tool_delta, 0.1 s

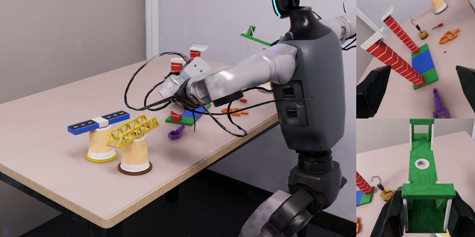R 334 395 1670, -87 23 44, 49 25 84, 36. L 42 417 1273, 31 24 92, 73 56 -39, 81. Camera 564, 0 37 93, 100 -1 0

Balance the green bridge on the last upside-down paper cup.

R467526491472485487488 L500500500500500500501
